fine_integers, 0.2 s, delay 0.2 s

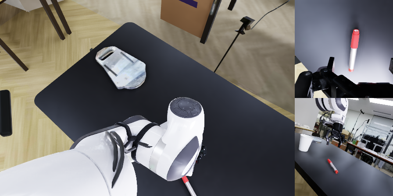R 524 -87 116, -10 -26 -96, 93 -37 0, 89. Camera 370 -47 838, 35 29 -89, 64 -77 0
52444,-8693,11572,24515,16613,-3502,8860

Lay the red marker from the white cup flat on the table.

done
